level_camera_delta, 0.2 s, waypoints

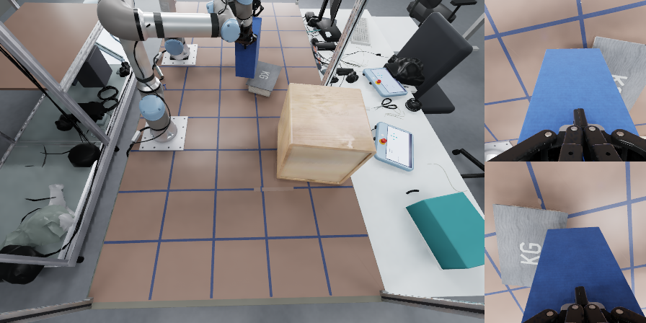R 29 675 1102, 6 93 36, -98 0 18, 0. L 69 672 1338, -7 93 -36, 98 0 -18, 1. Camera 993, 2 87 49, 100 -2 0

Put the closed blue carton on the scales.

R522498495501500500500 L522499487499500500499
